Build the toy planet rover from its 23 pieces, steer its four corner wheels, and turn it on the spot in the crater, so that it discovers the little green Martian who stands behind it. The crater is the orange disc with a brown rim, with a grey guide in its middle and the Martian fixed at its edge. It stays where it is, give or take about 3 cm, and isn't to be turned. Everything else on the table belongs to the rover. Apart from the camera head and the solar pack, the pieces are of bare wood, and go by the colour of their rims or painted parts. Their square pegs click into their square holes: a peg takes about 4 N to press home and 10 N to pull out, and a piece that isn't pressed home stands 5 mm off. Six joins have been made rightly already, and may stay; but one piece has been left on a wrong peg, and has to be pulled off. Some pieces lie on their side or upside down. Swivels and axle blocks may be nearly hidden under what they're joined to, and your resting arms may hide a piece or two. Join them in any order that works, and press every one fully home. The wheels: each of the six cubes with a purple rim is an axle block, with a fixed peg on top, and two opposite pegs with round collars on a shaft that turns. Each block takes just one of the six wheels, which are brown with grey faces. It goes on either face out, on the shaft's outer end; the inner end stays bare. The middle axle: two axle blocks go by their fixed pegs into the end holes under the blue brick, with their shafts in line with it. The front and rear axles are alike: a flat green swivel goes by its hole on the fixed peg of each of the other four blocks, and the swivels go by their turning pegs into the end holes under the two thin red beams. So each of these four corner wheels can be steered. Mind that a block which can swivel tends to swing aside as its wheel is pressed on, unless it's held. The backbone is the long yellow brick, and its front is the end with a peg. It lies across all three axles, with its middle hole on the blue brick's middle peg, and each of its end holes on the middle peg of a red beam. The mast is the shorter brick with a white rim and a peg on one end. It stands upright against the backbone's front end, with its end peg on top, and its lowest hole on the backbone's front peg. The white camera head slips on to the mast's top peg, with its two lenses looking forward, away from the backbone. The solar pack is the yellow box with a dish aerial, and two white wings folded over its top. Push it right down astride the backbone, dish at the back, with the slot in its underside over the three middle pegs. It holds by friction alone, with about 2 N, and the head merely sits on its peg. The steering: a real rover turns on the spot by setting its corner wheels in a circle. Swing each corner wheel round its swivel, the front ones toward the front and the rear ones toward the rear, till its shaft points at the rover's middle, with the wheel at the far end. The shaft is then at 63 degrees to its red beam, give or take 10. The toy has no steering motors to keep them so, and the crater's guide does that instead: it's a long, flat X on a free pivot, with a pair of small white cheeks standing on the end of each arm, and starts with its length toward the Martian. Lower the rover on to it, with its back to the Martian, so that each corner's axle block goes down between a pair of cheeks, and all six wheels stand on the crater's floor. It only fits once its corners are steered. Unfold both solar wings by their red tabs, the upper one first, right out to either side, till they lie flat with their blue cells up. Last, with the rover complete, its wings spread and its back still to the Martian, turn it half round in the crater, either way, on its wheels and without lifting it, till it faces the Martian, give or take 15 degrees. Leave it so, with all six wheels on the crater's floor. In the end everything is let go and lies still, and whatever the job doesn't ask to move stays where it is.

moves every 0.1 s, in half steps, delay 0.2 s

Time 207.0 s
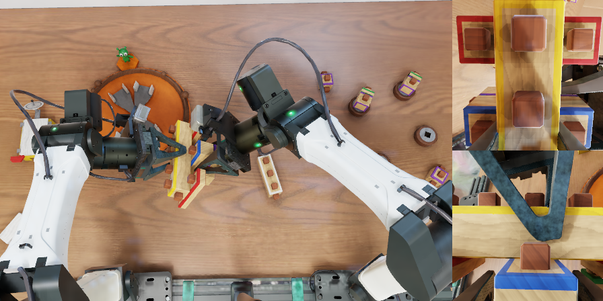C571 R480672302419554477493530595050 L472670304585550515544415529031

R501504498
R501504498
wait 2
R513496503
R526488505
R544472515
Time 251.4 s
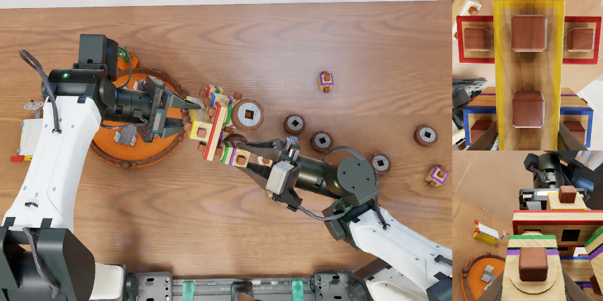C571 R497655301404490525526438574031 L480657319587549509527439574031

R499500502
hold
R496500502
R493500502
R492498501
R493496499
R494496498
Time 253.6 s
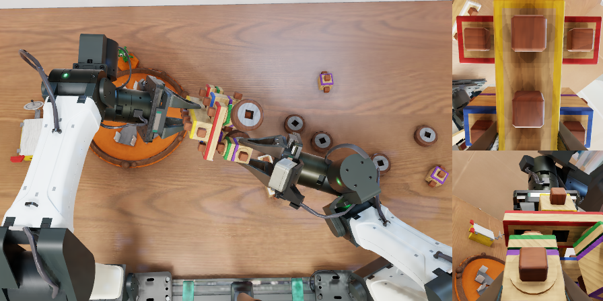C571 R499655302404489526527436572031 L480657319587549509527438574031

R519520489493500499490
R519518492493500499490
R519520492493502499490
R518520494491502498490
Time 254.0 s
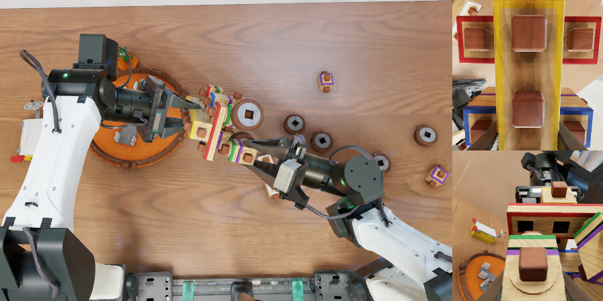C571 R500655302404489525526437573031 L480657319587549509527438574031

R512514494
R508506496
R504508498
R501506498
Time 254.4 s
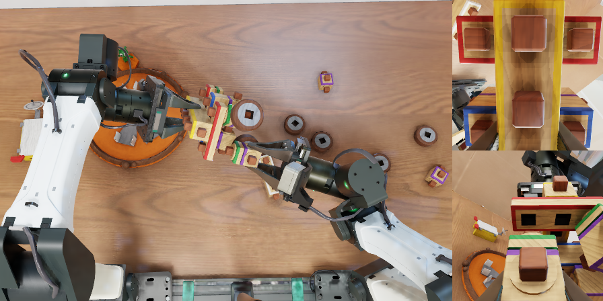C571 R502657301404490526527438574031 L480657319587549509527438574031

hold
hold
hold
hold
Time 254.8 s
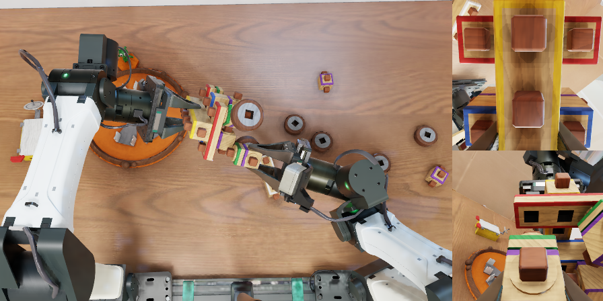C571 R502657301404491526526439575031 L480657319587549509527438574031

R492498501504498501490
R483494502507498501490
R476492501507498501490
R472488503507498501490
R477486507509500502490
R483484512509502502490
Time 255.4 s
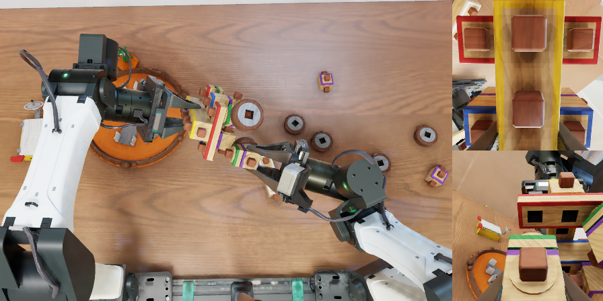C571 R501658300403491525525439575031 L480657319587549509527438574031

R486484512509502502490
R487480510509502502490
R488480508509502502490
R488480508509502502490
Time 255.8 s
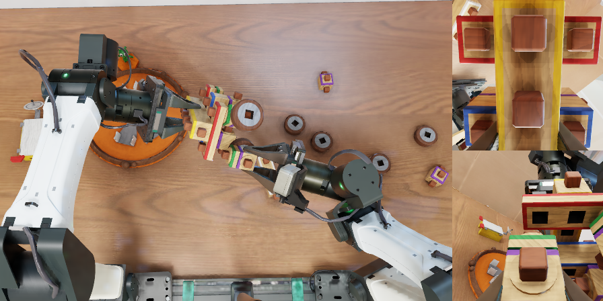C571 R500659300404491525525439575031 L480657319587549509527438574031

R491488508507502501490
R495496506
hold
hold
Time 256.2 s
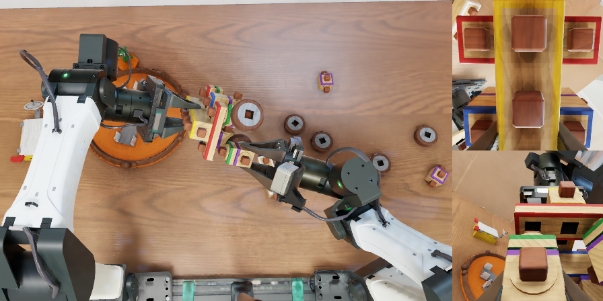C571 R499656301404490525526436573031 L480657319587549509527438574031

hold
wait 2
R496498499
R493498499
R491496498
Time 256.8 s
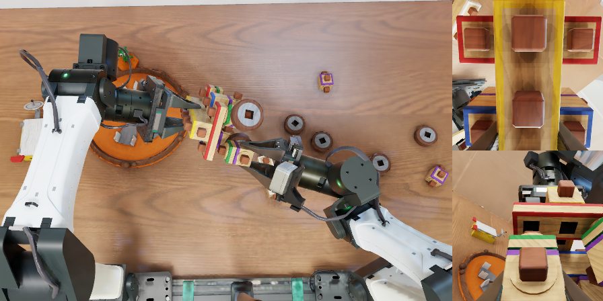C571 R499656301404490525526436573031 L480657319587549509527438574031

R493496499
R496498502
hold
hold
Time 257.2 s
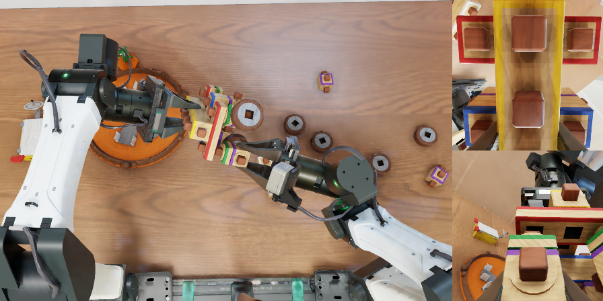C571 R497656301404490525525436573031 L480657319587549509527438574031

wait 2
R500498500
R497498500
R494496501
R494496501
R494498501
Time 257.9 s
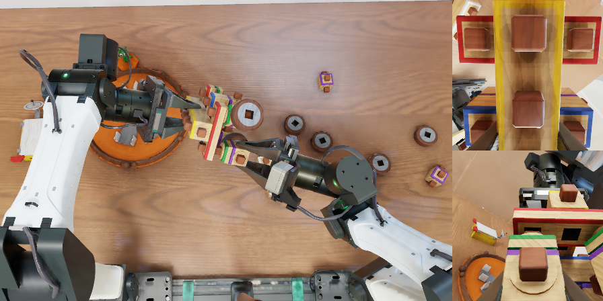C571 R497655301404490525526436572031 L480657319587549509527438574031

R494500501
hold
hold
hold
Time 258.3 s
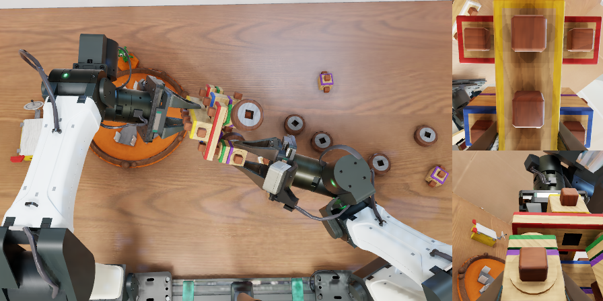C571 R496655301404490525526436572031 L480657319587549509527438574031

hold
R497498500 L501500498
R494496498502498501490 L503500500
R491492495 L504502498
R491490493503496502490 L505504497499502502490
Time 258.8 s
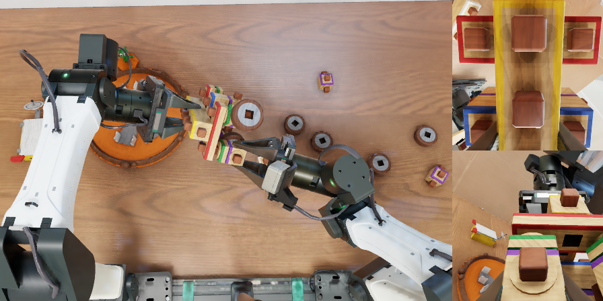C571 R495655301404490525526436572031 L480657319587549509527439574031

R486486492503494502490 L509506495
R483482489506492502490 L511506493497504500490
R484480488506492502490 L512508492
R484480488506492502490 L513508493
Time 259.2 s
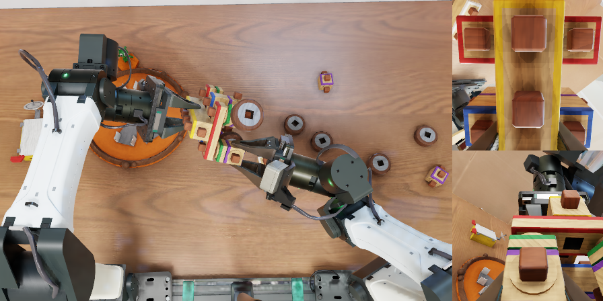C571 R494654302404489525526436572031 L480657319587549509527439574031

R484480488506492502490 L512508492
R486480486506492502490 L513508493
R487482487508492503490 L513508493
R487482484508492503490 L515508491497506500490
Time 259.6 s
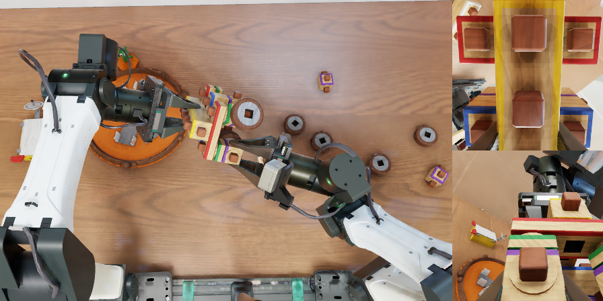C571 R494654302404490525526436573031 L479657319587549510526439575031

R487482484506492502490 L515508491497506500490
R488482486506492502490 L515508491497506500490
R488482486508492503490 L515508491497506500490
R488482486506492502490 L515508491497506500490
R493488489503494502490 L509506495499504502490
R498492493503496502490 L505502497
R502498497502498501490 L501500498500502500490
R506504499500500500490 L498496503503500500490
R506504499 L498496503
R506504499 L498498503
R506504499
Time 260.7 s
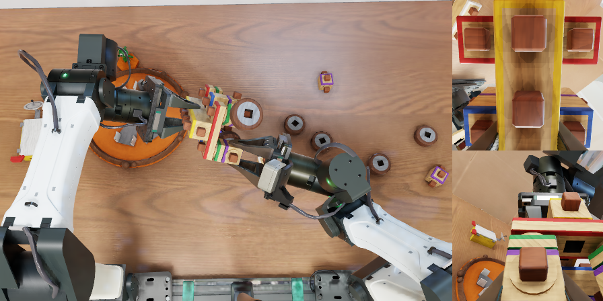C571 R494654302404489525526436572031 L479657319587549510526439575031

R506504499
R506504499
R504504498
R505504497
R505504497
R504504495
R502504497
R504504498
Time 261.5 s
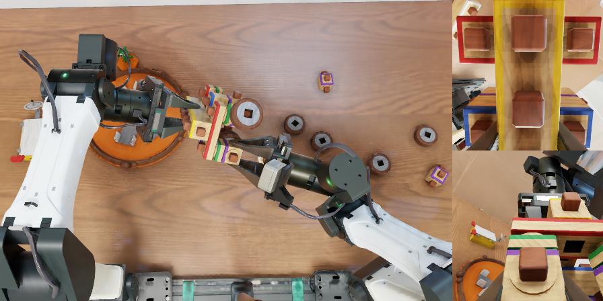C571 R494654302404489525526436572031 L479657319587548509526439575031

R504504498
R503504500
R503504500
hold
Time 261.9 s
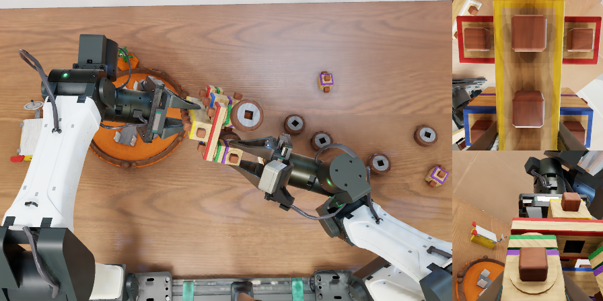C571 R494654301404489524525436572031 L480657319587549509527439574031

L499496502
R500502500494498501490 L500496503504500501490
R500500500489496501490 L503494502508502499490
R500500500480494502490 L505488504517506498490
R500500500475492503490 L506482505528508497490
R497498500469490504490 L508476506534510496490
R497496498466486504490 L508472503538512494490
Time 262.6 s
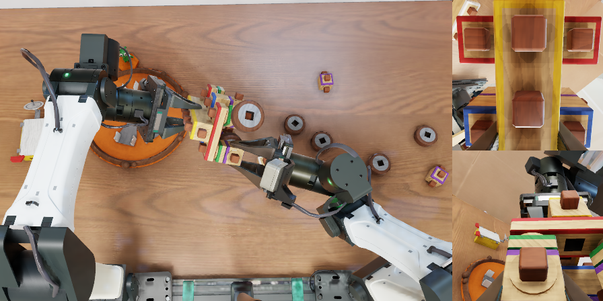C571 R495655301403490524525441577031 L480656319587548509528435571031

R495494496463484504490 L506468499538510494490
R494490495463484504490 L504462498541510494490
R492490494463482504490 L502462494541510494490
R493492492463480504490 L502464491541510494490
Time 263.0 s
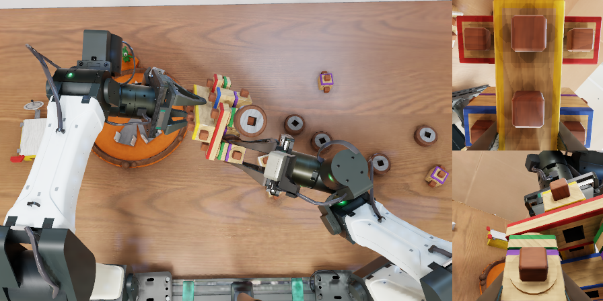C571 R495656302403492522523456587031 L482654322589545512531423556031

R493492492463480504490 L503466487541512494490
R492496491462480503490 L501470486538510494490
R492500494462480503490 L501474486537510496490
R492500494462480503490 L501476486537510496490
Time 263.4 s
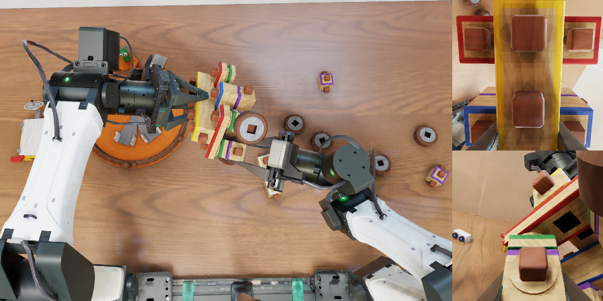C571 R495655301402493518519473594031 L483649322591540514532413538031

R492500494459480503490 L501476486539510495490
R492498494462480503490 L501472483539510495490
R492498494462480503490 L501472480539510495490
R493498492462480503490 L502472478539510495490
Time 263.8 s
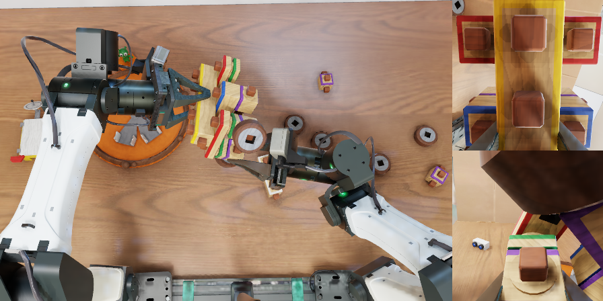C571 R495655301401493513514492599031 L484646322592536516532408520031

R495498493462480503490 L501474476539512495490
R494498495462480503490 L501474476538512494490
R494500495460480502490 L501476476539512495490
R495500496460482502490 L501476476539510495490
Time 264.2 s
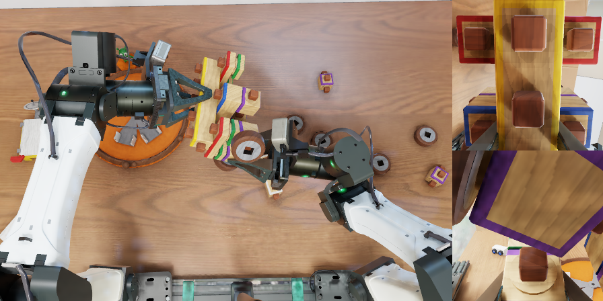C571 R495655300401492508507510599031 L485642320594531517531405501031

R495498496460482502490 L501476473539510495490
R495498496462482503490 L500476472539510495490
R495500496460480502490 L500478472539510495490
R494500498460480502490 L500480472539512495490
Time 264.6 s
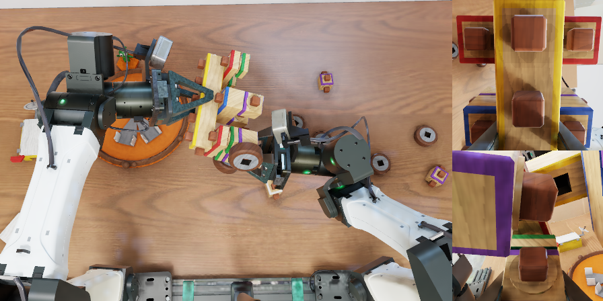C571 R495654300400491504501527596031 L486638318595525516528406482031

R494502498459482501490 L500482472538510497490
R496502499459482501490 L498484470539510495490
R496502499466484501490 L498486470535508497490
R496502499470484499490 L497490475530506498490
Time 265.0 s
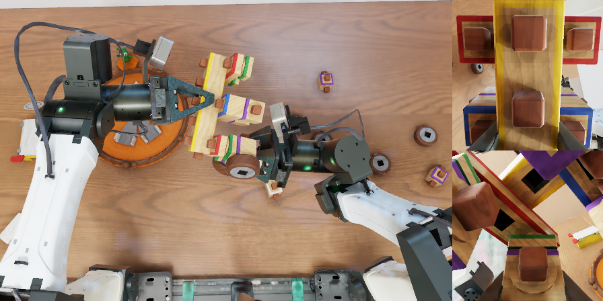C571 R495654299401488499494544589031 L487635316597520515524410463031

R494502501480488497490 L496494482520504498490
R496502502487492497490 L497498485513502500490
R496502502494494498490 L496500486508500499490
R496502502498494499490 L496500489507498501490
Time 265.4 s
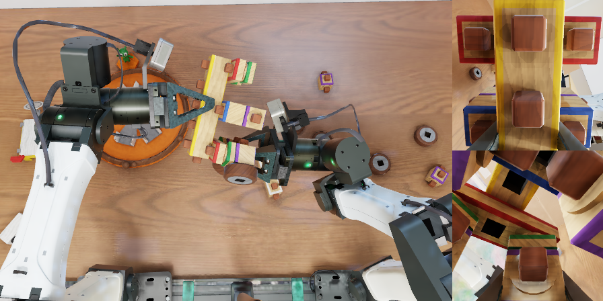C571 R495654299401487497490555583031 L487634314598518513522414454031

R496502502 L496500489
R495502503 L496500492
R496500505 L495500496
R498500506
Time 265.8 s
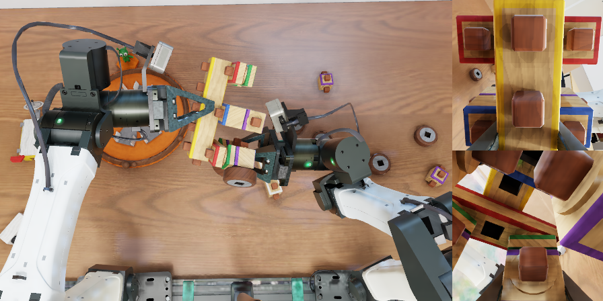C571 R494654298401488494488555582031 L487634313597517514522416451031

R499500504
hold
hold
hold
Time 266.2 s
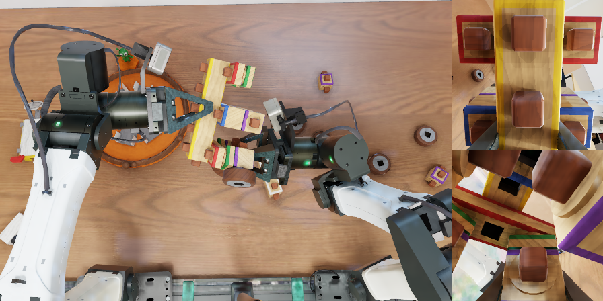C571 R494654298401488493488555582031 L487634313597518514522416451031

hold
R502500501
R500500500 L500500500
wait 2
R500500500500500500520
R500500500500500500520
R500500500500500500517
R498500496 L504504501
R498500496 L505506504
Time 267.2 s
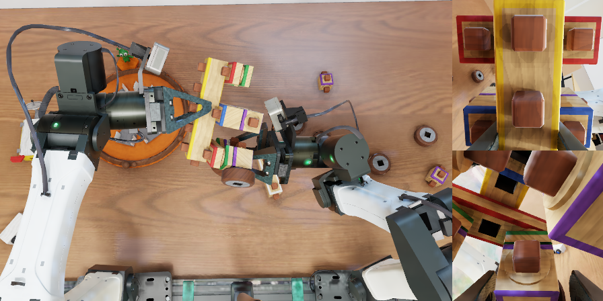C571 R494655299401488493488555582049 L486633313597517515522416450031

R498500496 L505506504
R498500496 L505506504
R498500496 L503506502
L502506504
L501506506
L501506506
L502506504
L502506504
L500504503
L500504503
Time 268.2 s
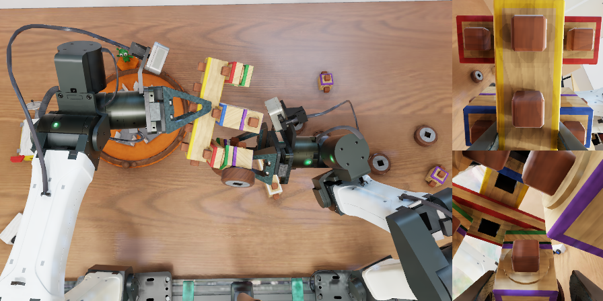C571 R494654299401488493488555583049 L486633313597517515522416451031

hold
hold
hold
hold
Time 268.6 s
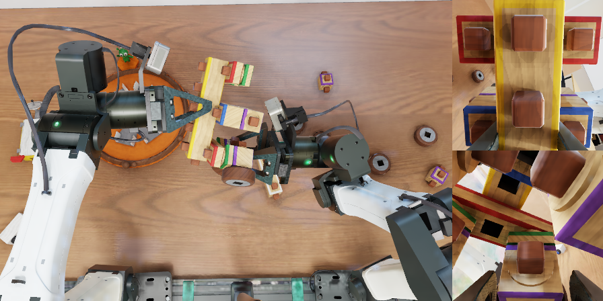C571 R494654299401488493488555583049 L486634313597517515523416451031

R510498497 L499496494503500500490
R519496492501500498500 L497494490
R532494485502500497500 L495488481504502498490
R545486479508502496500 L493482474507502498490
R550480476508500496500 L492474465509504495490
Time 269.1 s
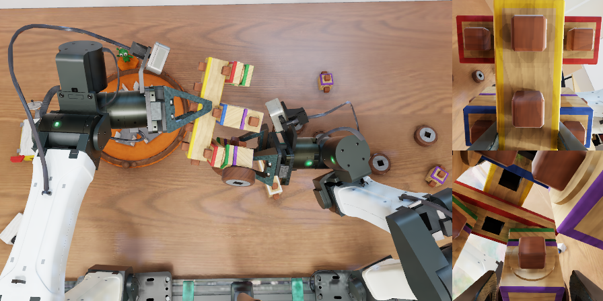C571 R496655298401489494489555582049 L486634313597517515523415452031

R551482474509500495500 L492468458515506494490
R544488476507498495500 L493468461513506493490
R536492477507498495500 L492472465512504494490
R522496482502496497500 L493480474509504495490
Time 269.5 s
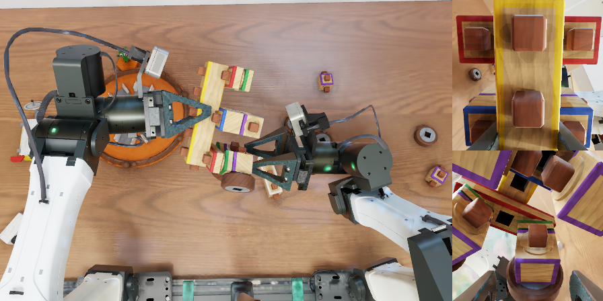C571 R504652296401490496492552585049 L486632310598516514521416450031

R513496487 L492484481508502496490
R506498492 L494488485505502497490
R507500495 L494490488507502498490
R505500497 L494488488507502498490
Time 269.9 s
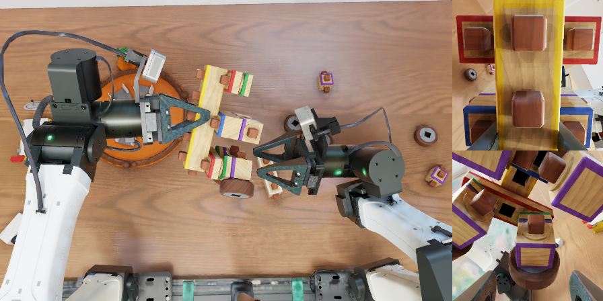C571 R506652294401491495491552585049 L486631308598515514520417448031

R505500497 L494488488507502498490
R502498497 L494488488507502498490
R502498497 L497490490
R501496498 L499494494
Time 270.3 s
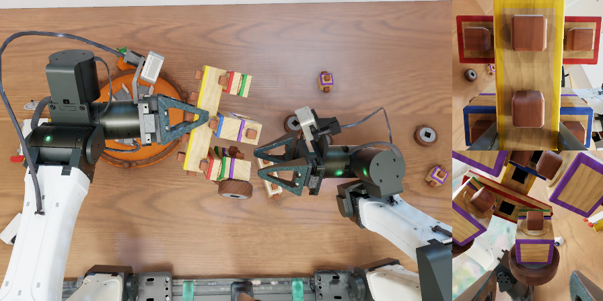C571 R507652294401491494491552585049 L485630307598514514519418447031

hold
hold
hold
hold
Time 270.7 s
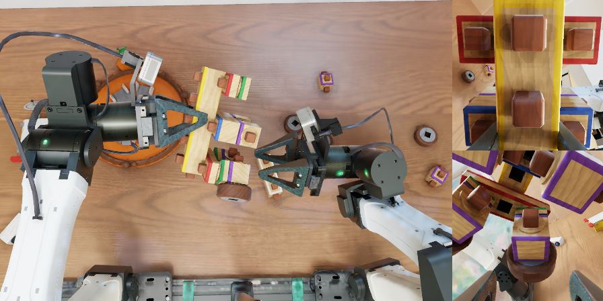C571 R507651293401491494491551585049 L485629306598513513518418445031

R500490500500500500519
R500482503500500500519
R508470516503510502516
R515462532503518502507
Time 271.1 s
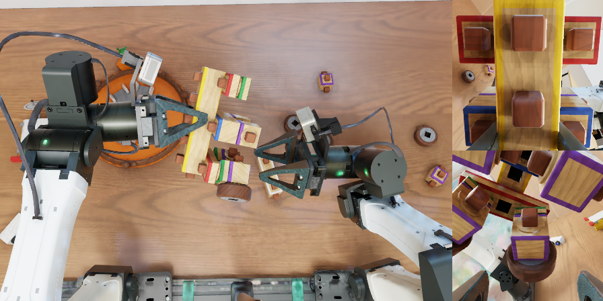C571 R507651293400492494491553584068 L485629306598513513518418445031

R538468571506542505500
R559476606512564504500
R586500627512582502500
R605512632515590497500
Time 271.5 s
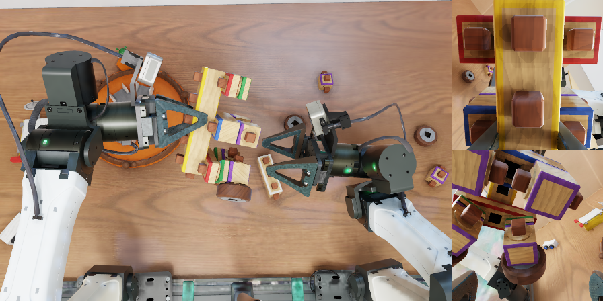C571 R512650301401493511505559580075 L485629306598513513518418445031

R624528621513594490500
R635548610505594484500
R646556590503592477500
R653560578500590472500
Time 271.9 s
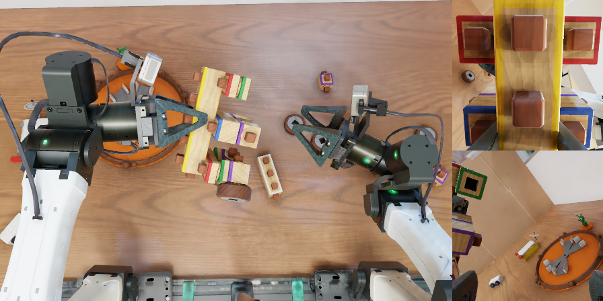C571 R530656319417497555543559568075 L485629306598513513518418445031

R657566556496586466500
R663570540493584464500
R663574517488580460500
R664578500482576458500
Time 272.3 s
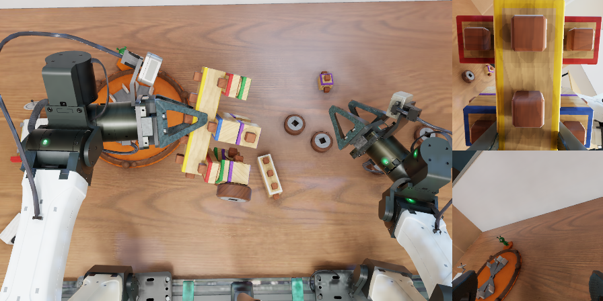C571 R554668328450512586575556536075 L485629306598513513518418445031

R660580479475572457500
R657582463469568455500
R649582444465564454500
R643580429461562456500
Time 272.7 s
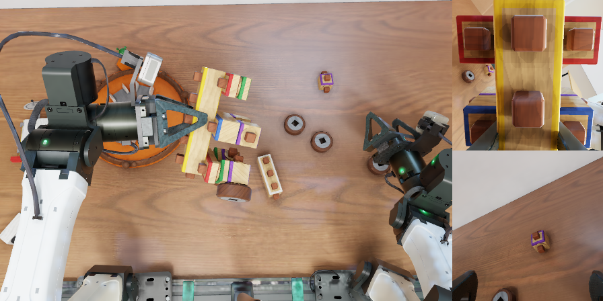C571 R578682325490532594590544494075 L485629306598513513518418445031

R630580409455558457500
R623580396450554460500
R602578400452544464500
R583578408455536470500
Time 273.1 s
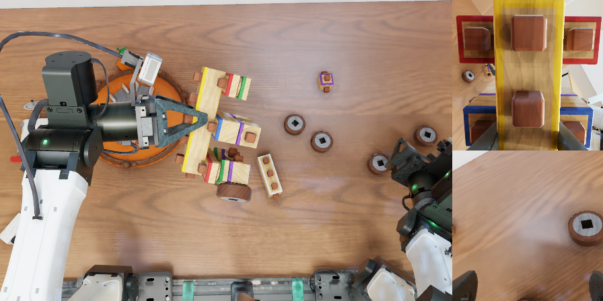C571 R598697311526553581588522457075 L485629306598513513518418445031

R551572433463524479500
R530562455474514485500
R517536478486506489500
R511522486489504494500
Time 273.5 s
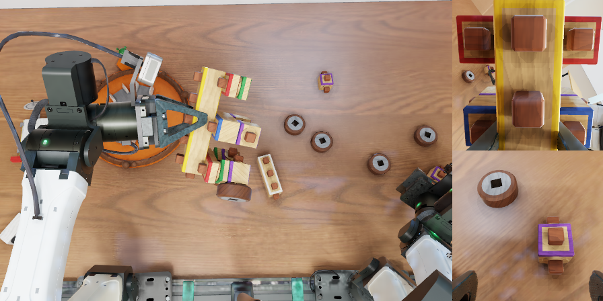C571 R608708300544562565581503442075 L485629306598513513518418445031

R505508494495502496500
R507502498
R504502498
R504502498
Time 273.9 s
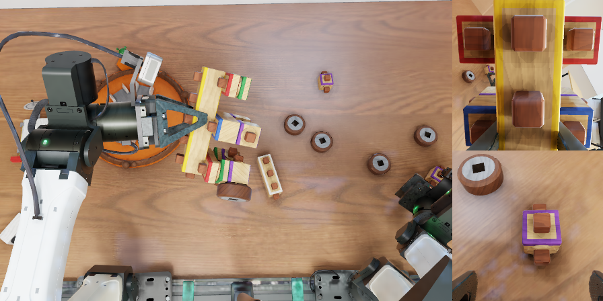C571 R608710299546564562580501441075 L485629306598513513518418445031

R502504497
hold
hold
hold
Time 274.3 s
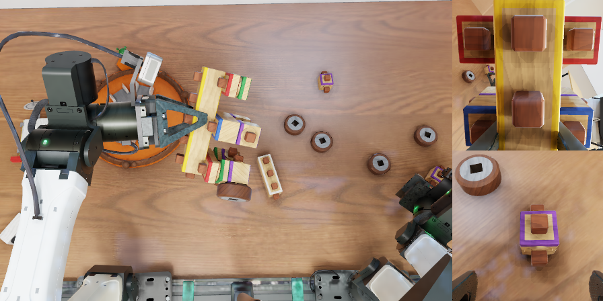C571 R609710298546564562580499440075 L485629306598513513518418445031

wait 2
R508504509
R516508515
R526516525498498499500
R536514539
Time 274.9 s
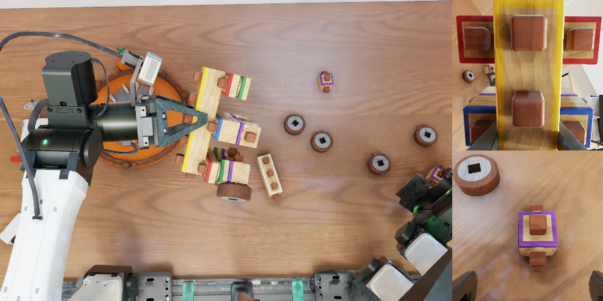C571 R609712299546564561580499440075 L485629306598513513518418445031

R541512548504498495500
R540514547504498495500
R532514540
R527512534
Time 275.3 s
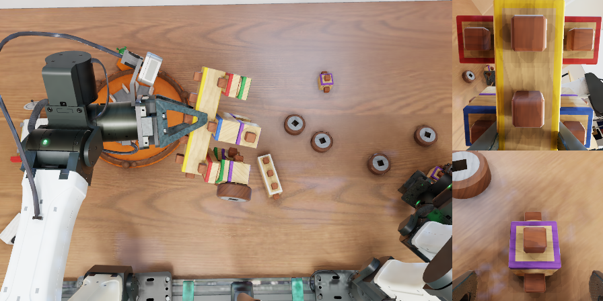C571 R614717304547564561580498441075 L485629306598513513518418445031

R520500526
R512496520
R506496512
R506496512
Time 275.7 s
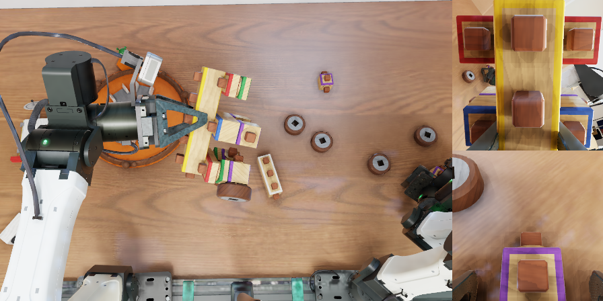C571 R617719306547563562580498441075 L485629306598513513518418445031

R506496512
R506496512
R504496511
R502496507
R502496504
